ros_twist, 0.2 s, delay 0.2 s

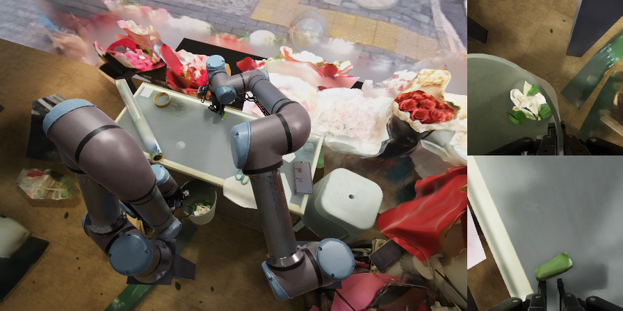R 700 79 16, 0 0 -100, -73 68 0, 13. L 261 251 -76, 0 -7 -100, -18 98 -7, 5. Camera -81 -23 1033, 46 3 -89, 2 -100 -2

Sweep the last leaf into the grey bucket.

right_twist: {linear: {x: -0.037, y: -0.047, z: 0.000}, angular: {x: 0.00, y: 0.00, z: -0.75}}
right_gripper: {position: 0.014}
left_twist: {linear: {x: 0.000, y: 0.000, z: 0.000}, angular: {x: 0.00, y: 0.00, z: 0.00}}
left_gripper: {position: 0.001}
